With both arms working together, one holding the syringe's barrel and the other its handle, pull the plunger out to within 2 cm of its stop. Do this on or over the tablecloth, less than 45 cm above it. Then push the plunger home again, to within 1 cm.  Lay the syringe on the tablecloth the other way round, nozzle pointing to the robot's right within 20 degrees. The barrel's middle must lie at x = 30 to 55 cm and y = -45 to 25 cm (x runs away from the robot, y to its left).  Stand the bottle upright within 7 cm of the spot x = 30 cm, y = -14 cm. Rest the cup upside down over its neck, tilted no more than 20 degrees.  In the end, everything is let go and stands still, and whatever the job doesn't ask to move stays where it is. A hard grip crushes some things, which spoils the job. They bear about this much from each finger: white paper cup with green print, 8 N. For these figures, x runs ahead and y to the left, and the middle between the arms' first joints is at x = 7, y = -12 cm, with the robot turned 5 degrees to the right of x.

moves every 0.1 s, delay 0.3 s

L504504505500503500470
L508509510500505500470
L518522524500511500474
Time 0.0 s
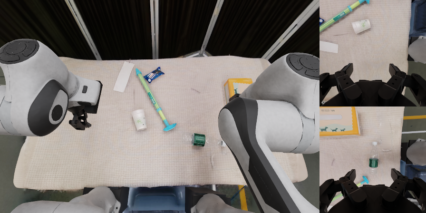C569 R567646286499600496494496400085e560559171 L443645297501600499493499400085e435559179

L526530534500516500484
L534538543500520500494
L537541547500522500500
L537542549500522500500
L536542549500522500500
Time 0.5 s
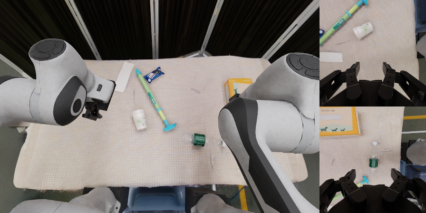C569 R567646286499600496494496400085e560559171 L451655307500600500474500403055e435554195

L536541549500523500500
L537541549500523500500
L537542550500523500500
L537543550500523500500
L533538544500520500500
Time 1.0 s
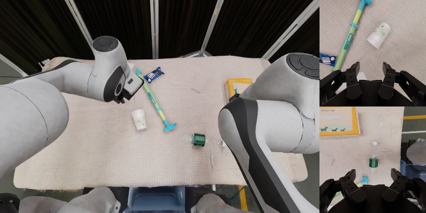C569 R567646286499600496494496400085e560559171 L470677330500600500437500423055e442554232

L530533539500518500500
L519521527500512500500
L512513518500507500500
L504504507500504500500
L502501502
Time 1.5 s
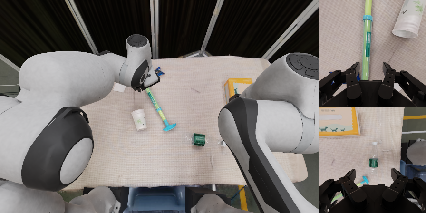C569 R567646286499600496494496400085e560559171 L487697352500600500413500451055e451566260

hold
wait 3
L500505500
L500510500
L500521501
L500527502
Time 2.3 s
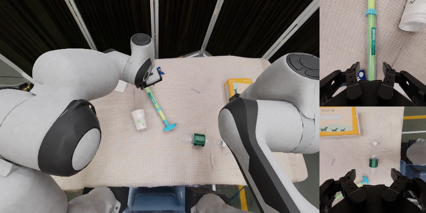C569 R567646286499600496494496400085e560559171 L489699355500600500411500455055e453570265

L499528503
L499524504
L500514503
L500508502
L500502501500499500460
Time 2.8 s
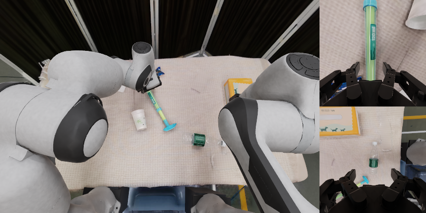C569 R567646286499600496494496400085e560559171 L489710354500600499410500456055e454575270

L500500501500499500460
L500500501500499500460
L500500501500500500460
L500500501500500500469
L500501501500500500475
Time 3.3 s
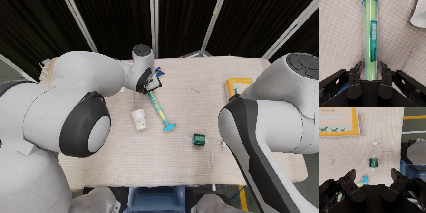C569 R567646286499600496494496400085e560559171 L489713355500600499411500455042e454577272

L500500500500500500475
R497502503500500500460 L498493499500500500475
R494505506500499500460 L495486497
R486512516500499500463 L490471490500495500490
R480517523501499500472 L486463483500490500490
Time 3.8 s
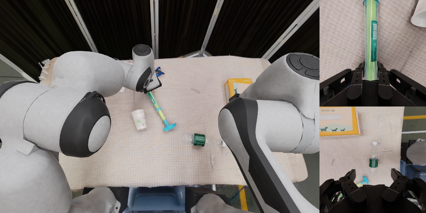C569 R567646286499600496494496400083e560558172 L489713355500600500411500455026e454576271

R472524532501498500481 L487466472500480500490
R467527535501497500490 L490473465500472500490
R464530539501497500500 L493482460500467501490
R465530540501497500500 L494484460501465501490
R466528539501497500500 L494485460501465500490
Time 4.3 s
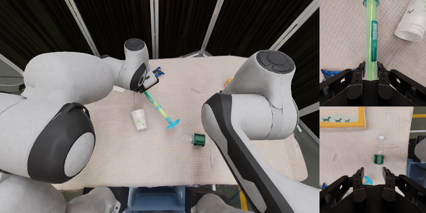C569 R557654296499600497497497400045e560554183 L483700348500600499423500436026e451566260

R466528538501497500500 L493485460501464500490
R471523533 L493486463501467500490
R477520527501498499500 L495487467501471500490
R487511518 L497492478501481500490
R490507511 L498494486500489500490
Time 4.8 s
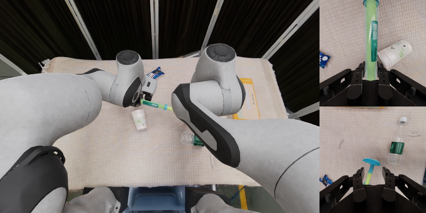C569 R539669315499600499503499400044e558551210 L480692328500600499478499403026e448557243

R496503504 L499497495500495501490
R499501502 L499499497
hold
hold
hold
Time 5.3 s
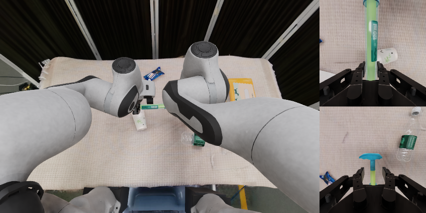C569 R534674321500600500504500400044e557552221 L479689320500600499504499400026e445554234

hold
R500506501
R500511501
R500522500
R501529500
R501530500
R501526501
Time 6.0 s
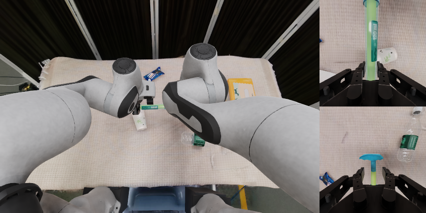C569 R534676321500600500504500400044e557553222 L479689320500600499503499400026e445554234

R500515502
R500508501
R500502500500500500460
R501501500500500500460
R501501500500500500460
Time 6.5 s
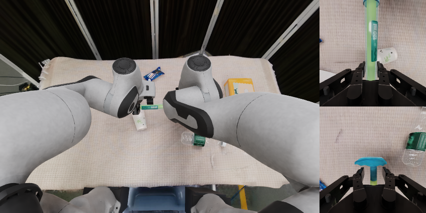C569 R534689321500600500504500400044e557555231 L479689320500600499503499400026e445554234

R501501500500500500467
R500500500500500500477
R500500500500500500484
R500500500500500500484
R504500501500500500484 L497500500
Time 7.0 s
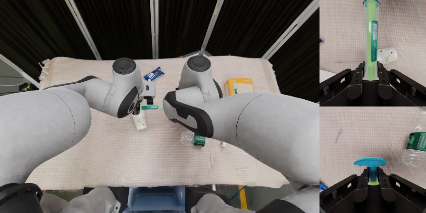C569 R534689321500600500504500400017e557555231 L479689320500600500504500400026e445554234

R507500501 L493500500
R517500501 L483500499
R524500501 L476500498
R532500501 L469499498
R534499501 L466499498
R535499501 L464499498
R535499501 L464500498
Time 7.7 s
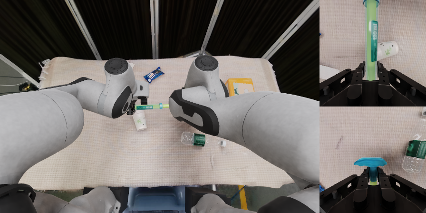C569 R542689322500600499504499400017e558555231 L471689319500600499504499400026e443553232

R532499501 L467500498
R529499501 L470500499
R522499501 L477500499
R516499501 L483501499
R508499501 L491501499
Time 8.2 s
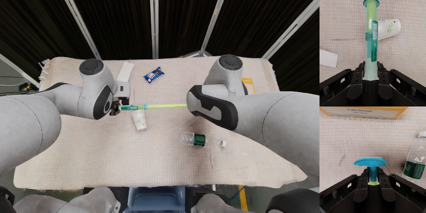C569 R560689323501600499504499400017e562555230 L453688319500600499504499400026e439552229

R503499501 L495501500
hold
hold
hold
hold
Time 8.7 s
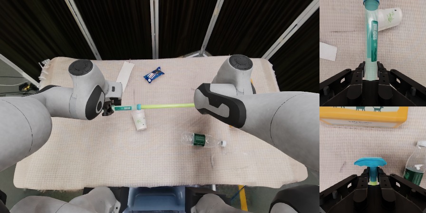C569 R566689323501600500504500400017e563555230 L447688318500600500504500400026e437552228

R497499500 L503500500
R493500500 L507500500
R482500499 L517501500
R474499499 L526501501
R467499498 L534501502
R466499498 L537500502
R464499498 L537500502
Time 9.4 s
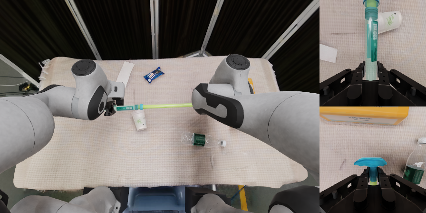C569 R562689323500600500504500400017e562555230 L451688318500600500504500400026e438552228

R463499498 L537500501
R466500499 L535500502
R469500499 L533501501
R477500500 L526501501
R482500499 L520500501
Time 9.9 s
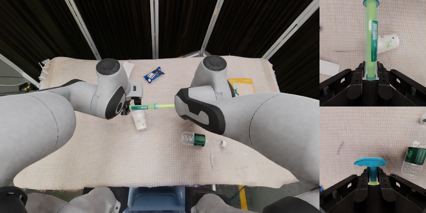C569 R546689322500600500504500400017e559555230 L467688319499600500503500400026e442553231

R490500500 L511500500
R495501500 L507500500
L503500500
L503500500
L503500500
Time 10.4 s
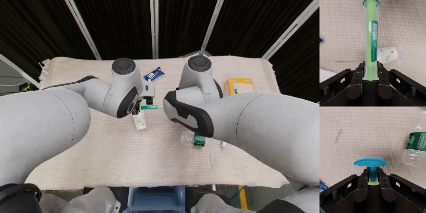C569 R534689321500600500504500400017e557555231 L478688320499600500503500400026e445554234

L503500500
L503500500
hold
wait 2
R499499500500500500534
R499498500500500500534
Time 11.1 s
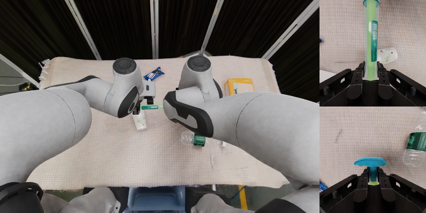C569 R534689321500600500504500400017e557555231 L479689320499600500504500400026e445554234

R499489500500500500533
R500480499500500500525
R502467495500501500516 L494501499500495500490
R503463492499501501507 L492501498500491500490
R510475481499503501534 L485503496501482500490
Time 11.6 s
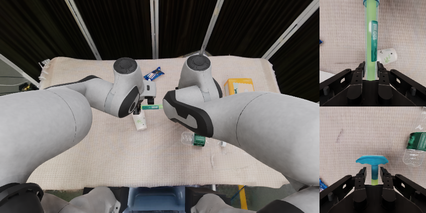C569 R534687322500600500505500400038e557555230 L479688320500600499503499400026e445554234

R517489472499505502535 L481503495501475500490
R526512458500507502533 L474505494501470500490
R529523452501508503524 L472505494501466500490
R532531448501508503516 L473505493501465500490
R532531449501509503507 L473506492500465500490
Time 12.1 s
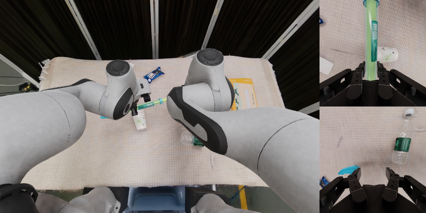C569 R539676314500600499499499400065e558552216 L473690318500600499534499406026e443553233

R528525456501508502500 L473505493500465500490
R523522462501506502500 L473505494501465501490
R515514475501504501500 L473505493501466501490
R510509484501503501500 L473506492501466501490
R503502494 L472506493501465500490
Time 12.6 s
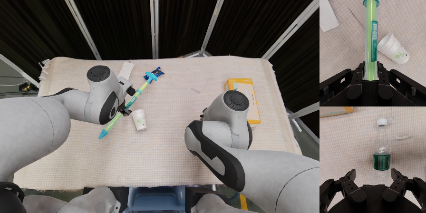C569 R554690290496600500485499401085e560551203 L458693315501600499585499447026e440553231

R501500497 L472505494501465500490
L473505493500465500490
L473505493500465500490
L474505493500465501490
L474505494501466501490
